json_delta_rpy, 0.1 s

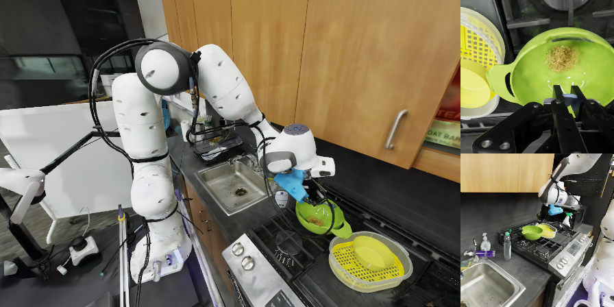R 524 -188 248, 35 -6 -93, 11 99 -2, 15. Camera 3 -529 763, 40 79 -46, 88 -47 -5

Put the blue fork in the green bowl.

{"arm": {"position": {"x": 0.9, "y": 0.8, "z": -8.7}, "rotation": {"roll": 0.0, "pitch": 0.4, "yaw": 1.1}, "grip": 0.00}}
